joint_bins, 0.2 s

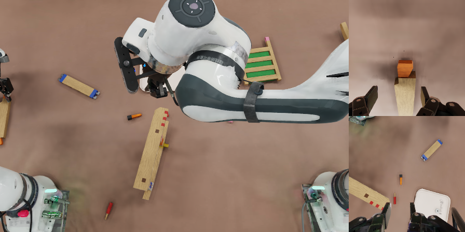R joints 60 4 6 -106 -2 130 -40, 266 90 376, 15 30 -94, 93 29 24, 32. L joints -10 29 32 -125 -5 122 24, 370 731 33, -51 -1 -86, 5 -100 -2, 68. Camera -82 7 1034, 35 2 -94, -1 -100 -2

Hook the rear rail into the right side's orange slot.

128 128 128 128 128 128 128 96 128 129 128 126 127 131 129 205
